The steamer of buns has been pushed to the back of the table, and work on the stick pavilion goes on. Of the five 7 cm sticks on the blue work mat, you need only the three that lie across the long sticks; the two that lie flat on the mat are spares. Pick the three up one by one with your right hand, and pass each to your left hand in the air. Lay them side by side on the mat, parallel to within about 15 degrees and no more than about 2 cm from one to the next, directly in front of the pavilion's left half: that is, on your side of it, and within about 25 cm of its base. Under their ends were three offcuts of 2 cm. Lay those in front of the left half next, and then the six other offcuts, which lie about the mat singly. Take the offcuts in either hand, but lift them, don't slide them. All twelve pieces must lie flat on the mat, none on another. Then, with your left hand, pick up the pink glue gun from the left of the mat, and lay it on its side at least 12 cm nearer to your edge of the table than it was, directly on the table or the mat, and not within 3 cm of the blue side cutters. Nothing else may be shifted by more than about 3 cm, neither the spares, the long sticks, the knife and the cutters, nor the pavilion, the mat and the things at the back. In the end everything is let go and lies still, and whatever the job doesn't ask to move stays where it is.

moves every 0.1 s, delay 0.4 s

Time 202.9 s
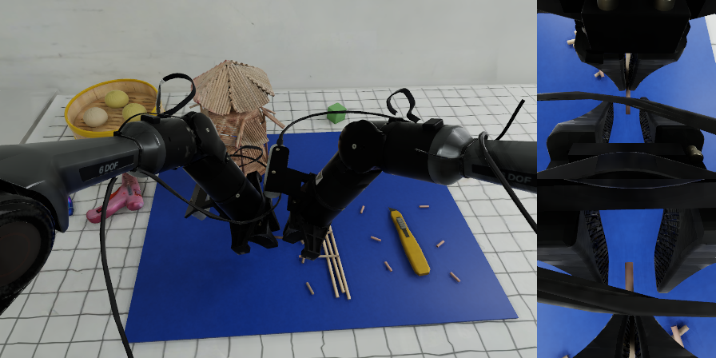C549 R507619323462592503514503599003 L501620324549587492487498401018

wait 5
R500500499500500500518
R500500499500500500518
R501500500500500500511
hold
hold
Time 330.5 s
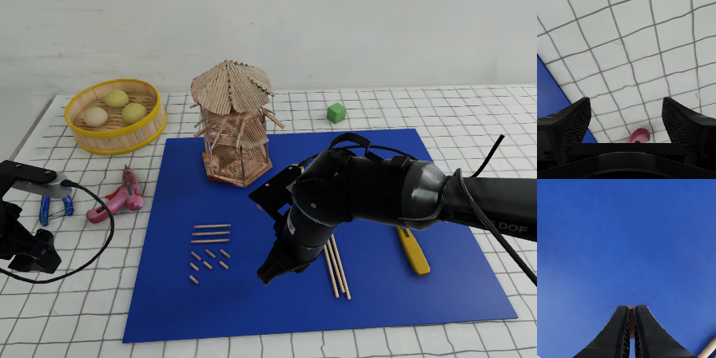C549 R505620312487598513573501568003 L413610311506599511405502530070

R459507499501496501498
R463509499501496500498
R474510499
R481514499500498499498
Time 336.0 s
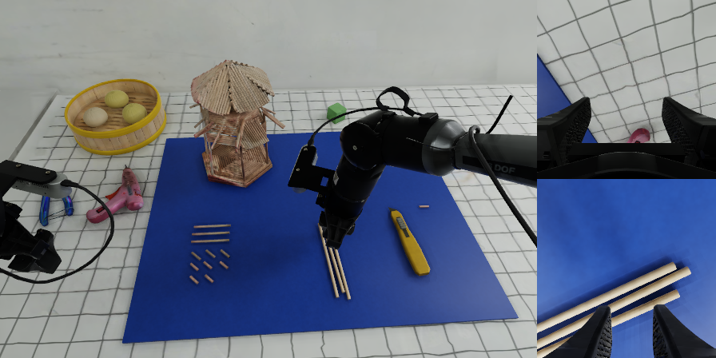C549 R528625331492600506532497595022 L413610311506599511405502530070

R542498511499492498500
R542498511499492497500
R543498511499492497500
R543498510499492497500
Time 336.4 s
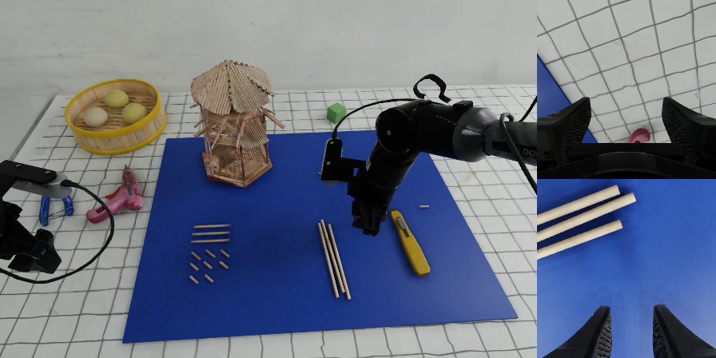C549 R542626336494600506523495597022 L413610311506599511405502530070

R542499511499492497500
R530499507499494497500
R526499506499495497500
R524500505499495497500
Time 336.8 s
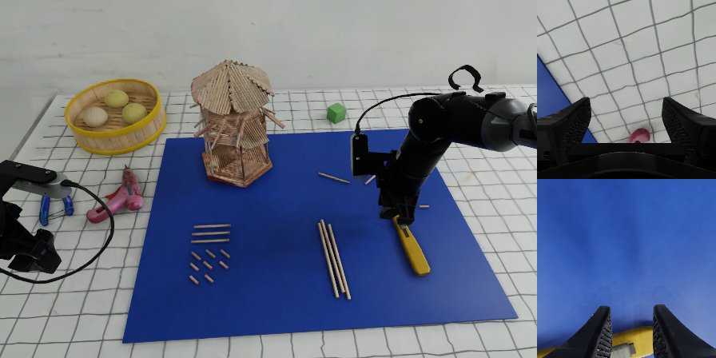C549 R557626342496600506512494599022 L413610311506599511405502530070

R525501505499496498500
R522501505498497498500
R518501504498497498500
R515501503498498498500
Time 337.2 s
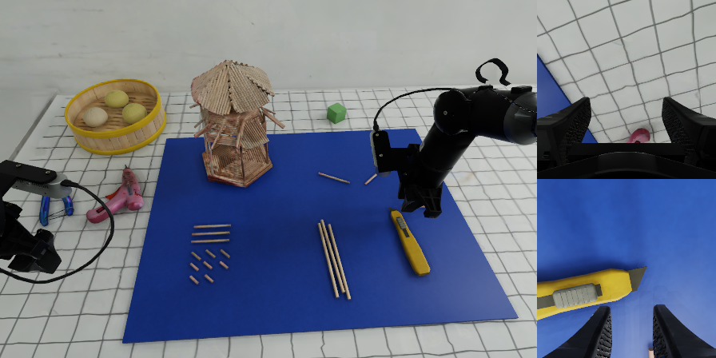C549 R565626345498600507506493600022 L413610311506599511405502530070

R513501501498498499500
R512500501
R512500501498499499500
R511500501498499499500
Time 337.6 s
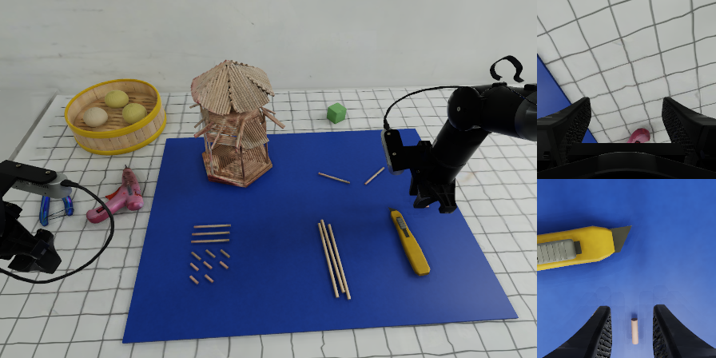C549 R571626347499600508502492600022 L413610311506599511405502530070

R510500500
R508500499
R506500498
R504500498
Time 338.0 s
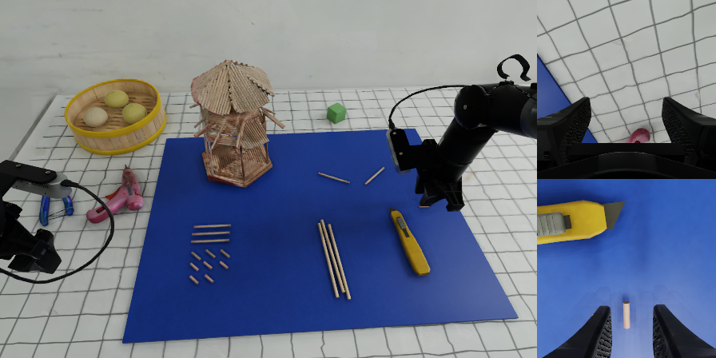C549 R574626348499600508499492600022 L413610311506599511405502530070

R503500498
R503500498
R503500498
R503500498
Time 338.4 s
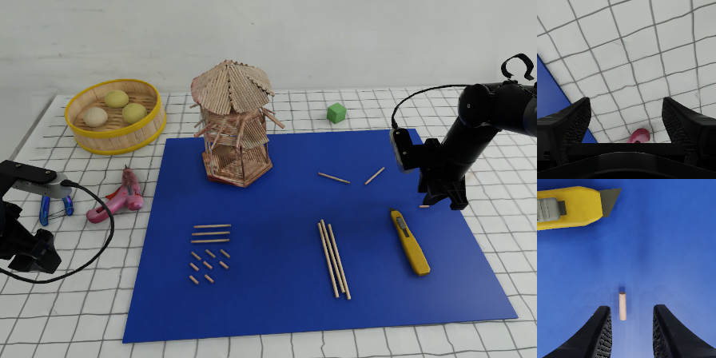C549 R575626348500600508499492600022 L413610311506599511405502530070

R502500499
hold
hold
hold
R502508499
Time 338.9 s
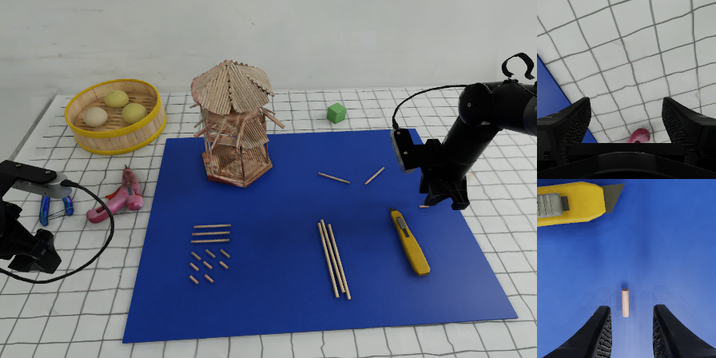C549 R576626348500600506499494600022 L413610311506599511405502530070

R503516499501500500500
R503520499
R501521500
R500514501
R500507501
R500503502
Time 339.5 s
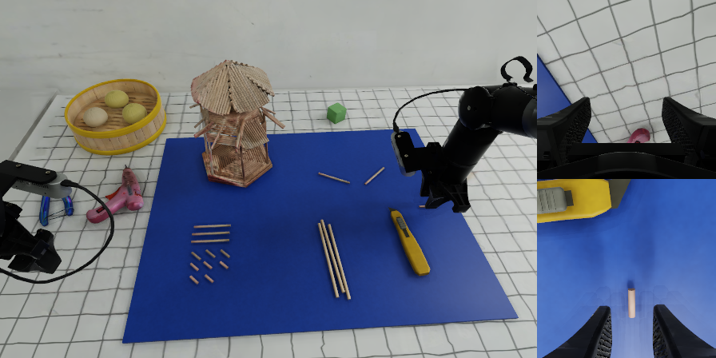C549 R577628347500600505499495600022 L413610311506599511405502530070

R500502502
R500502502
R500502501
R500502501
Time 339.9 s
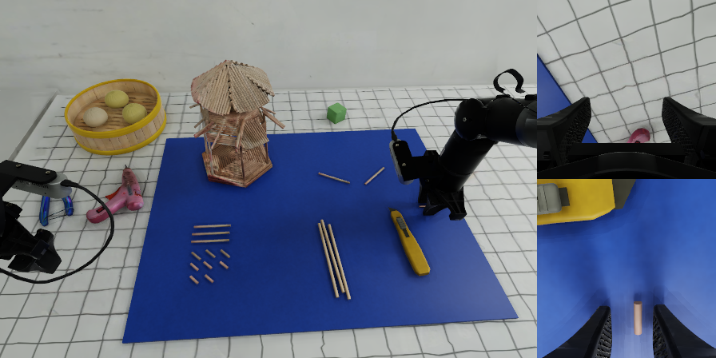C549 R577632347500600505499495600022 L413610311506599511405502530070

R500502501
R500502501501500500478
R500502501500500500478
R500502501500500500492
R500502499
R500502499
R500502499
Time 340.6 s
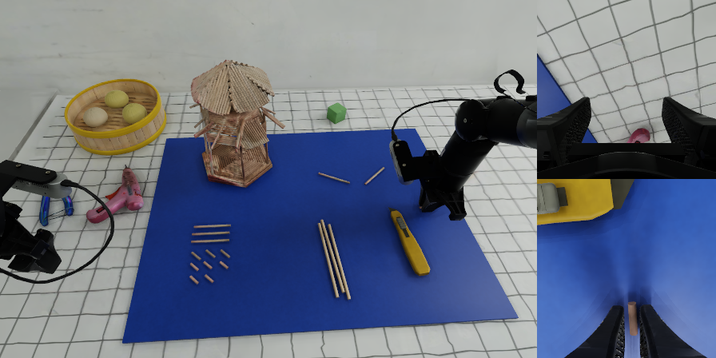C549 R577632347500600506499494600005 L413610311506599511405502530070

R500494499
R500486499
R500477499
R500469499
R500473499
R500478500
R500484500
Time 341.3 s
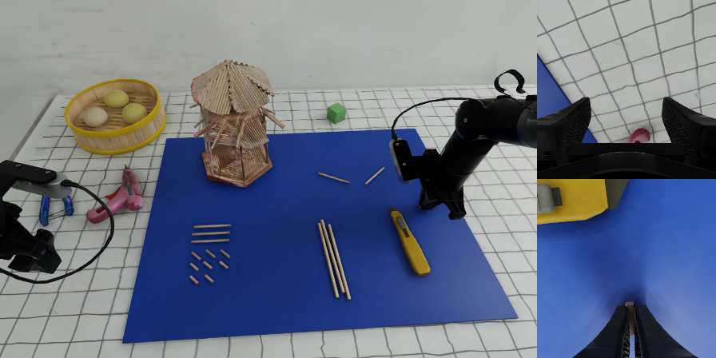C549 R577632348500600507499493600003 L413610311506599511405502530070

R500486500
R500486500
R499486500
R499489501
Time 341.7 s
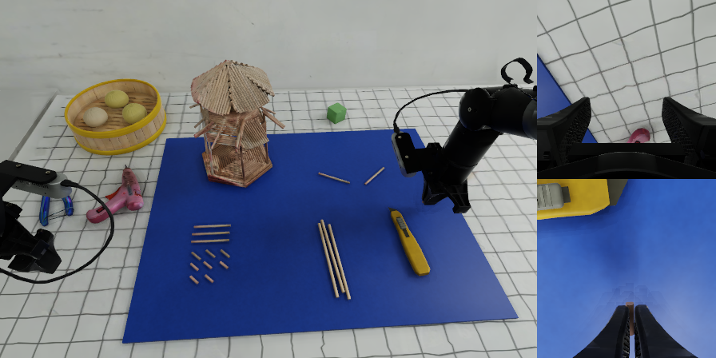C549 R577628347500600505499495600003 L413610311506599511405502530070

R499493501
R500497500
hold
hold
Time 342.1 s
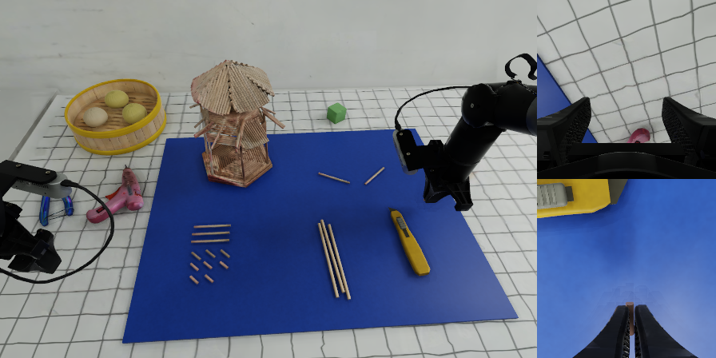C549 R577626348500600506499494600003 L413610311506599511405502530070

hold
hold
R490500496500502500498
R481500493499504501498
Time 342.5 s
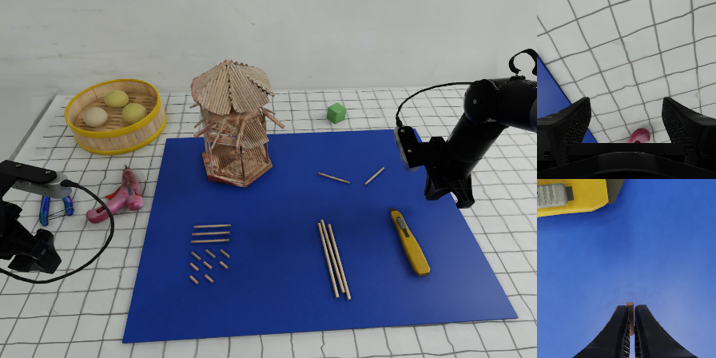C549 R577624348500600507499493600003 L413610311506599511405502530070

R470500488499506502498
R462501484498508502498
R458501483498509503498
R456501483498510503498
R457501482498510503498
R457501482499510503498
R457501481499510503498
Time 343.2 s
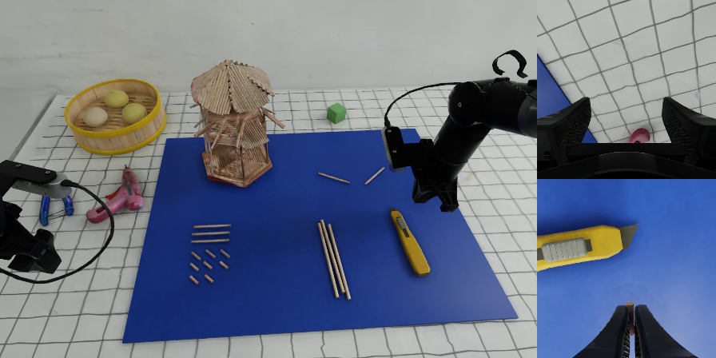C549 R568623345500600506505494600003 L413610311506599511405502530070

R457501482499510504498
R457501483499510504498
R456500483499510504498
R455500483499511504498
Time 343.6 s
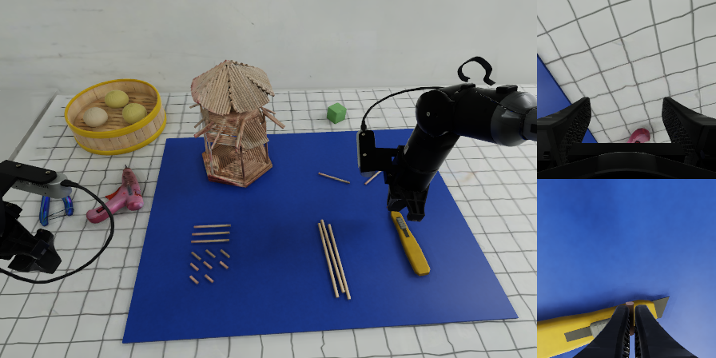C549 R555623340499600506514495599003 L413610311506599511405502530070

R454500484499511504498
R455500484499511505498
R455502484499510504498
R455504484498510504498
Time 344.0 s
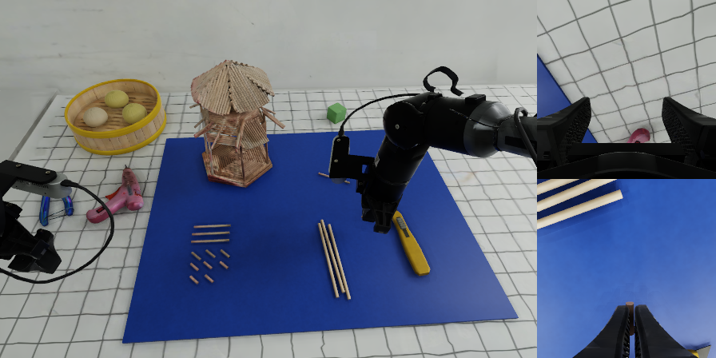C549 R540622333497600505525496597003 L413610311506599511405502530070

R455505483498510504498
R456505483498510504498
R456505482498510503498
R456504483498510503498
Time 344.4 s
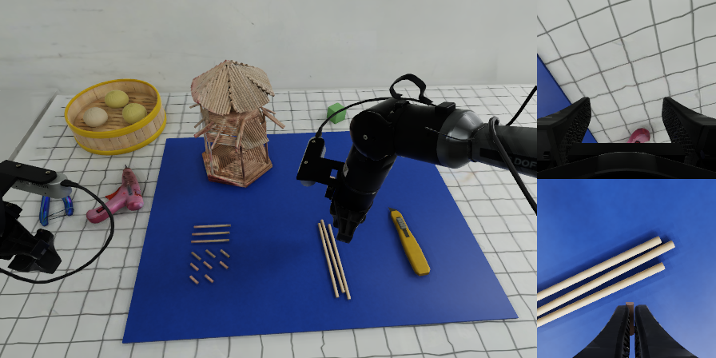C549 R528621330494600507534495594003 L413610311506599511405502530070

R456505482498510503498
R457505482499510503498
R457505482499510502498
R458505483499510502498
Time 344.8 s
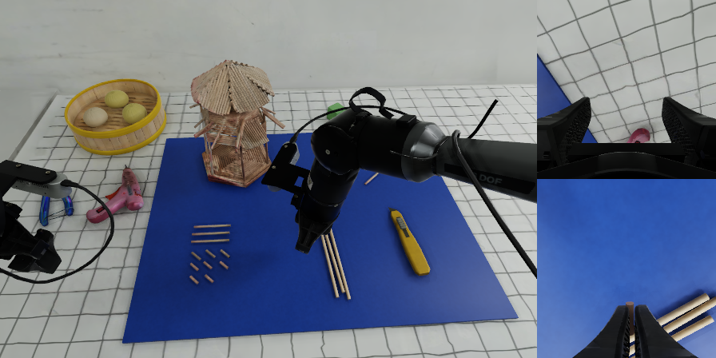C549 R512620324491599508545497589003 L413610311506599511405502530070

R459506483499510502498
R460508484499509502498
R463510485500508501498
R473510488500506500498
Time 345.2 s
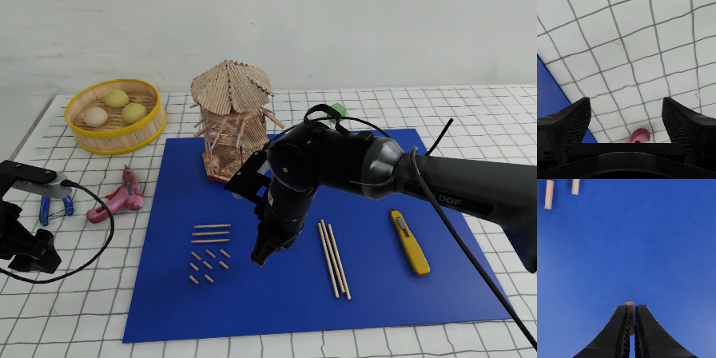C549 R498620319488599509554499584003 L413610311506599511405502530070

R480515491500505500498
R484518493499504500498
R485519494499504500498
R486517495500503500498
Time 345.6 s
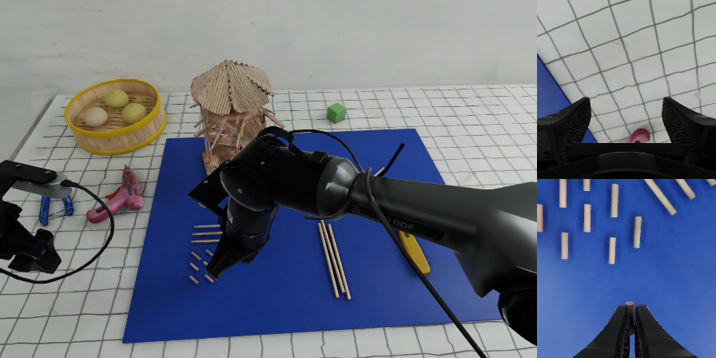C549 R487621315486598511561500580003 L413610311506599511405502530070

R488514495
R491513497
R493513499
R494514500
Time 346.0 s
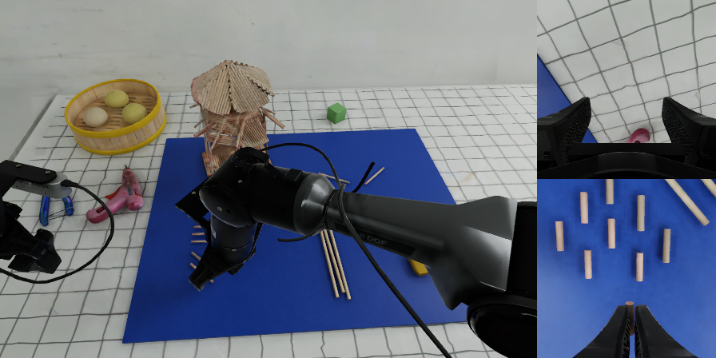C549 R482625313487599510564500577003 L413610311506599511405502530070

R494515500
R495516499
R497514499
R497512498
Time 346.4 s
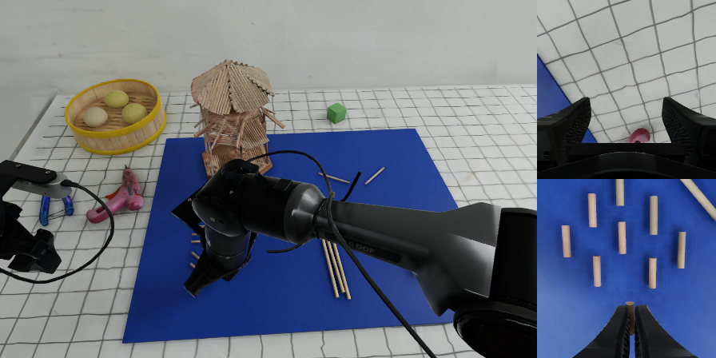C549 R481627312488599511565500576003 L413610311506599511405502530070

R497510498
R497509498
R497509498
R497509498
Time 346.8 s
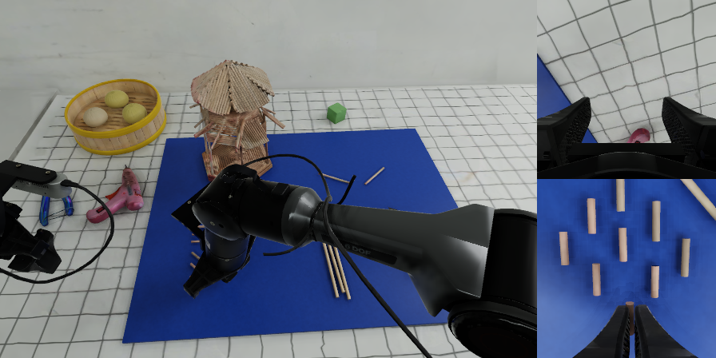C549 R480629312487599511565500576003 L413610311506599511405502530070

R498508498
R499505499
R499502500
hold
hold
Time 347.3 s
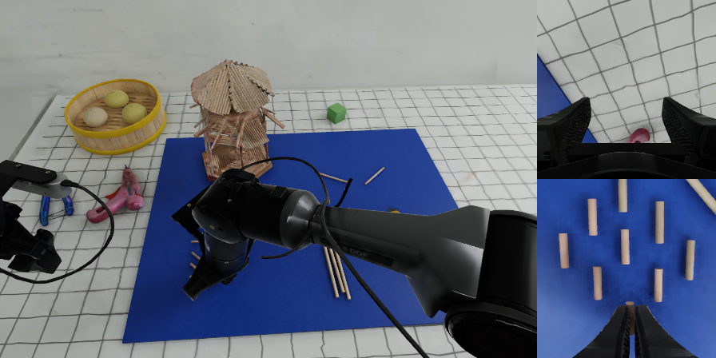C549 R480631312487599511565500576003 L413610311506599511405502530070

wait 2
R500499500500501500514 L501502509500503500500
R500499500500501500508 L503503517501506500500
L505505529501510500500
L507506537501513500500
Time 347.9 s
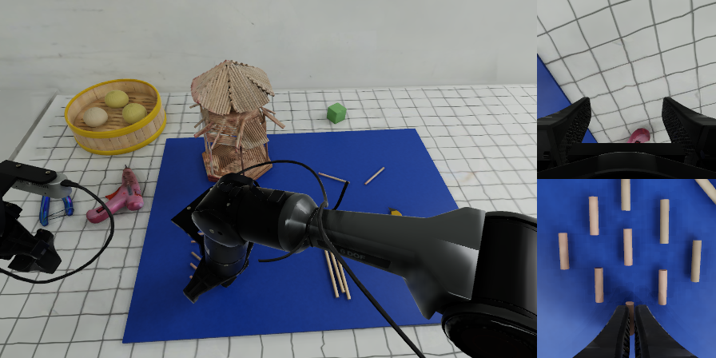C549 R480631312487599511565500576003 L413610311506599511405502530070

R500490500 L508506543502515500500
R500482500 L509507543502515499500
R508472499 L510507543502515499500
R516465498500502500500 L510507542501515499500
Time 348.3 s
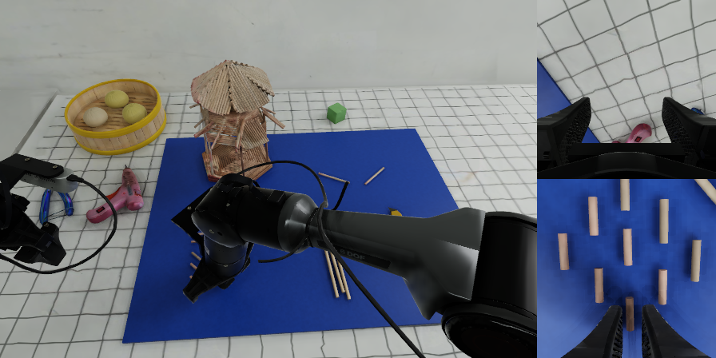C549 R480631312487599511566500575010 L413611316507599511407502536070

R527465498501504501540 L511507541501515499500
R535471497501505501540 L511507540500516498500
R542480498501506501535 L510506531500513498500
R542485502501507502515 L509504523500510498500
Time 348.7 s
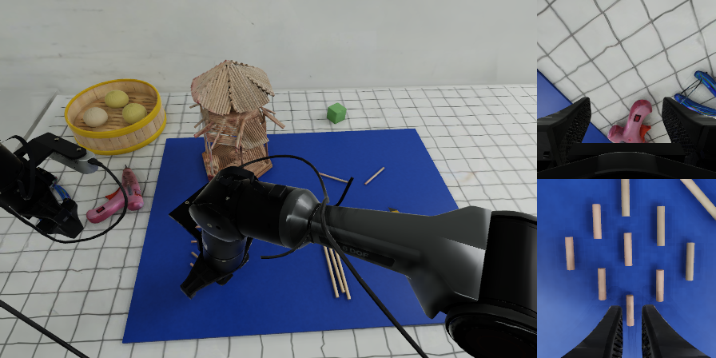C549 R480625312486598512566500575010 L415614332508599512415500553070

R541488503502507503505 L508502512499506498500
R541489502502507503500 L506501506499503499500
R541489502503507503500 L506501502
R541489501503507503500 L505501501
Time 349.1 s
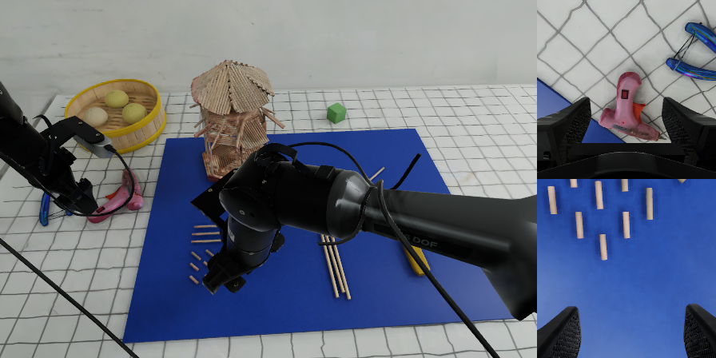C549 R492618310487598513569500572059 L416616344510599512423500564070

R542490502503507503500 L504501500
R542491501503507503500 L504501500
R542491501503507503500 L503501500
R542491501503507503500 L503501500
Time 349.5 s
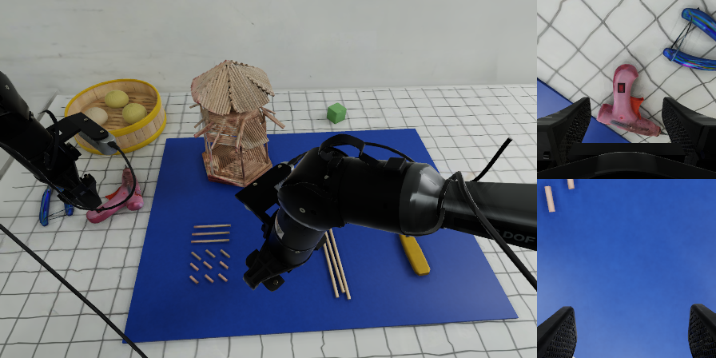C549 R504616309487598515574500568060 L417616345511599512425501566070

R542491501503507502500
R542491501503507502500
R541491500503507502500
R542492500503506502500
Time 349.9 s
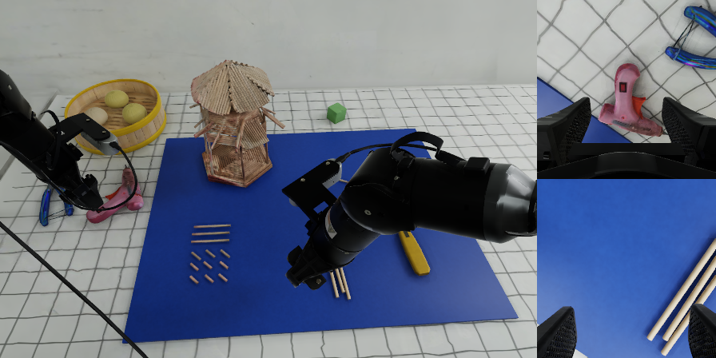C549 R518614309486597518579500562060 L418616345511599511425501566070

R541492499503506502500
R538493499502505502500
R527495499502504502500
R522495499501503502500
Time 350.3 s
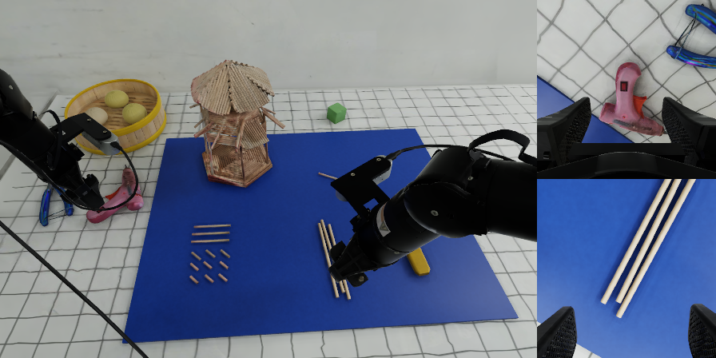C549 R531611309486597522584500555060 L418616345512599511425501566070

R519496498501503502500
R519496498501503502500
R516497498501503502500
R513497499501502502500
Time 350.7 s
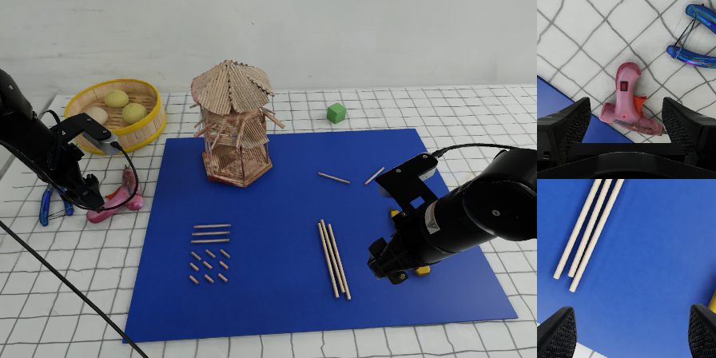C549 R544609309487596525587499550060 L418616345512599511425501566070

R508497499
R507497499
R507497498500502502500
R509498498500502502500
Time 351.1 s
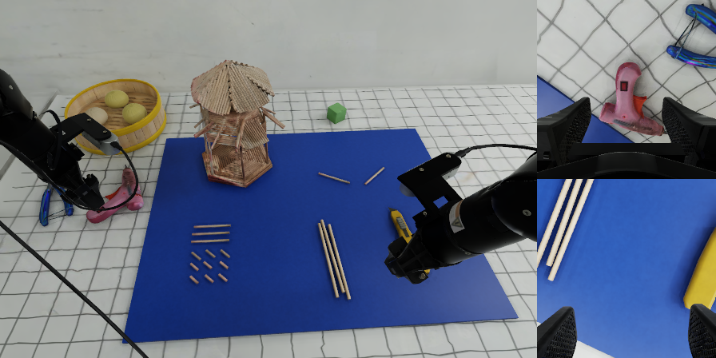C549 R549609308487596527588499548060 L418616345512599511425502566070

R509498498500502502500
R507498498
R504498498
R502499498
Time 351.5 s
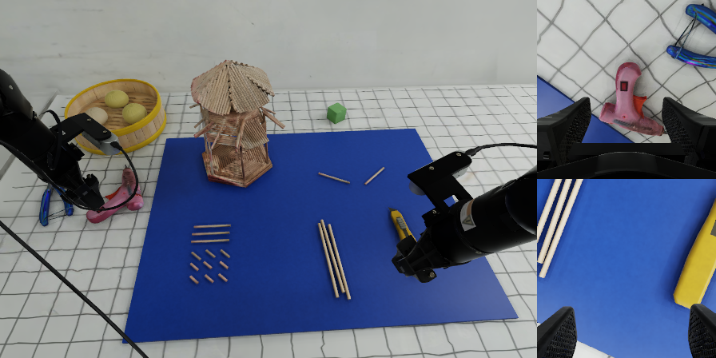C549 R551608308487595527588499547060 L418616345512599511425502566070

R501499498
R501499498
R501499498
R501499498
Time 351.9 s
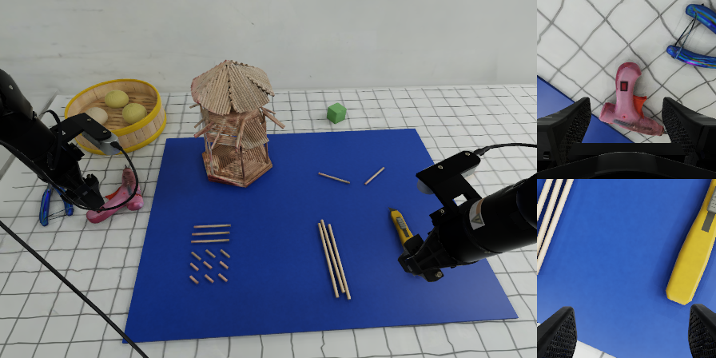C549 R553608308486595527589499546060 L418616345512599511425502566070

hold
hold
hold
hold
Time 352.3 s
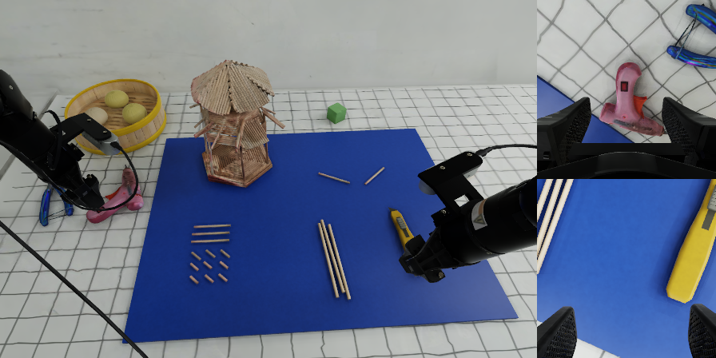C549 R553608308486595527589500546060 L418616345512599511425502566070

L500509500500501499492
L499519501500501499492
L499531501
L497538502
L497529502
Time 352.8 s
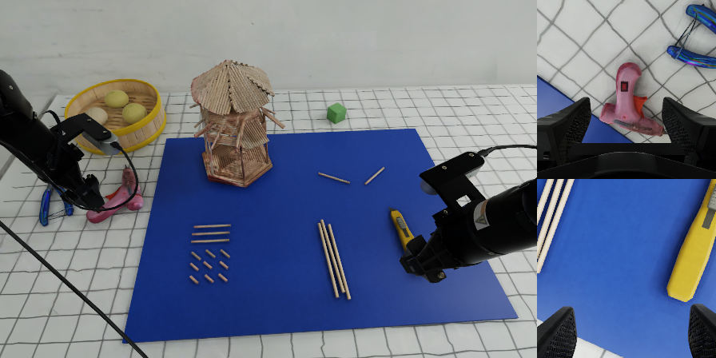C549 R553607308485595527589501546060 L418617345512599511425502566068

L497522502
L497518503
L497512503
L497507502
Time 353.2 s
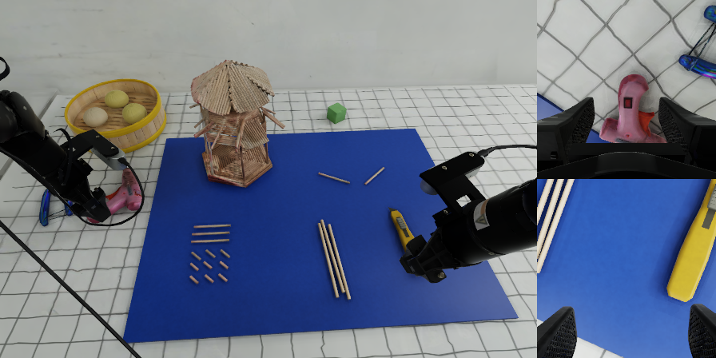C549 R553607308485595527589501546060 L419626344513599509426504567063

L498502501
L498501501
L498501501
L498501500
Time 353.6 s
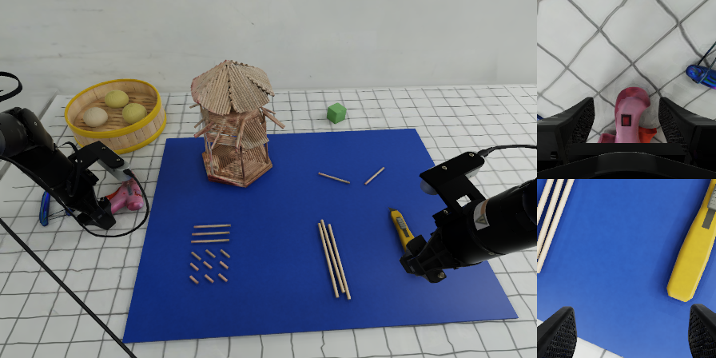C549 R553607308485595527589501546060 L419631345513599509426504567063

L498501500500499500460
L499501500500499500460
L499500500500500500460
L500500500500500500470
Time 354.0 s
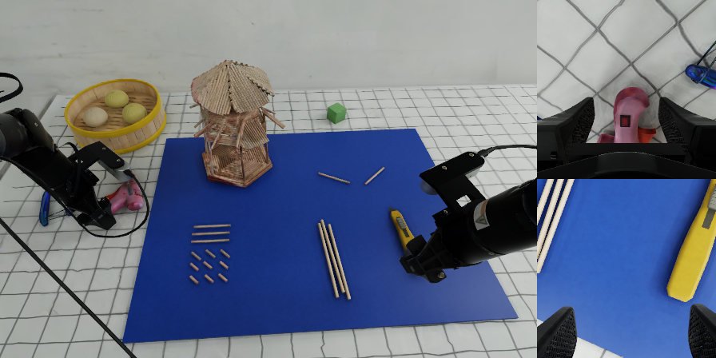C549 R553607308485595527589501546060 L419632345513599510426503567063

L500500499500500500470
L500500499500500500470
L500495499
L500490499
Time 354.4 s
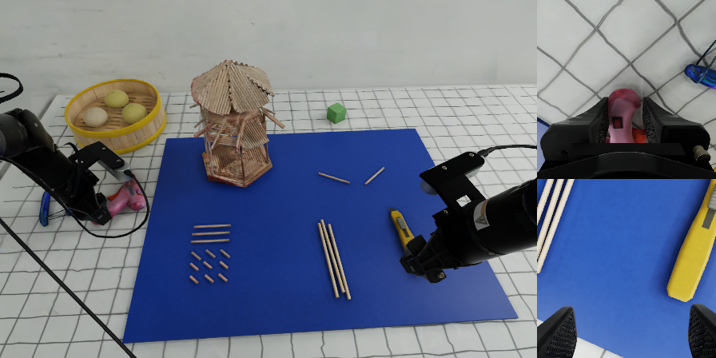C549 R553607308485595527589501546060 L419632345513599510426503567031

L500481499
L500472500
L499471502
L498473504
L497480503
L497486503
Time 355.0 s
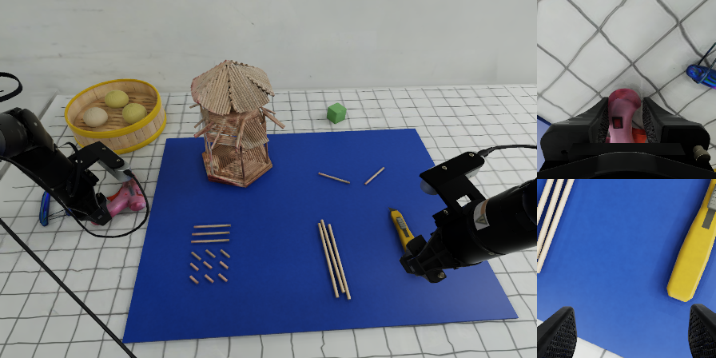C549 R553607308485595527589501546060 L419631345514599509426504567031

L497488503
L496489503
L496489503
L496489503
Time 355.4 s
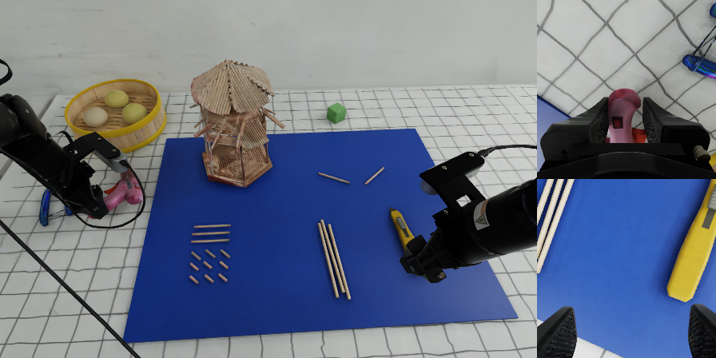C549 R553607308485595527589501546060 L420626345514599509426505567031

L497491503
L498494502
L498497501
hold
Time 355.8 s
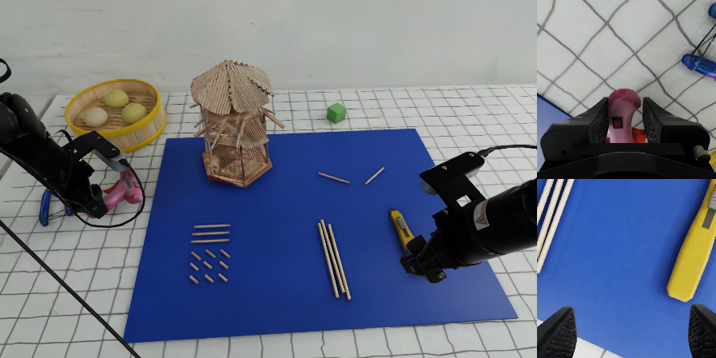C549 R553607308485595527589501546060 L419625345514599509426504567031

hold
hold
hold
L501501491
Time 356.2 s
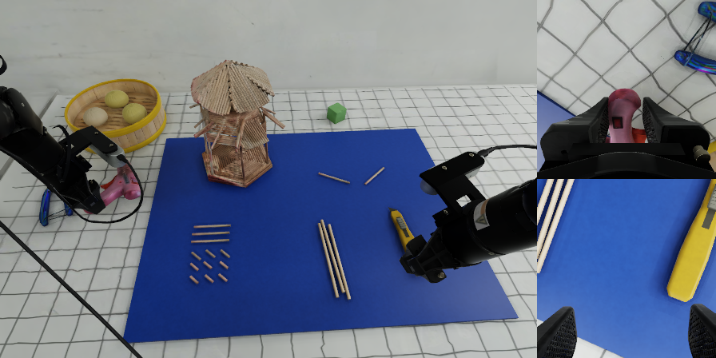C549 R553607308485595527589501546060 L419623345513599511426502567031

L501501482
L502502470
L502504463
L502504460
L503504459
L504504460
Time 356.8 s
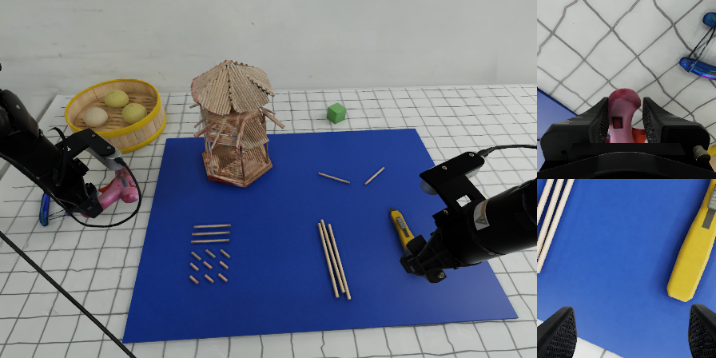C549 R553607308485595527589501546060 L419622341513599510426503567031

L504505460
L504507461
L504509465
L504508475
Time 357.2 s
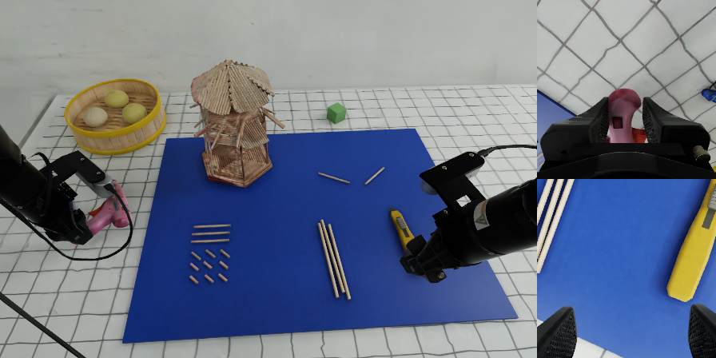C549 R553607308485595527589501546060 L419622326512599509426503567031

L503511481
L503514485
L503515487
L503514489
